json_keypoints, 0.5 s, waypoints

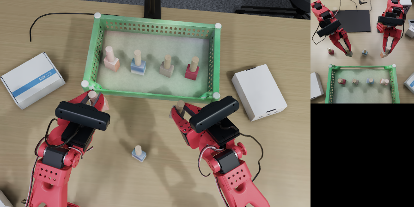R 231 -35 219, 72 46 -52, 57 -82 7, 15. L 243 125 233, 87 -21 -46, 27 96 8, 15. Camera 4 7 831, 36 1 -93, 6 -100 2
{"right": {"points": [144.5, -90.5, 280.7, 221.3, -21.0, 217.7, 241.0, -49.2, 220.1]}, "left": {"points": [138.7, 150.0, 287.3, 247.4, 142.1, 234.1, 237.8, 108.3, 231.2]}}

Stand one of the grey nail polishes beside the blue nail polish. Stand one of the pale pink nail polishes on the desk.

{"right": {"points": [98.9, -83.3, 191.9, 163.6, -6.6, 125.4, 178.1, -20.3, 126.7]}, "left": {"points": [88.4, 185.9, 210.2, 188.2, 194.0, 143.4, 186.8, 174.1, 141.8]}}
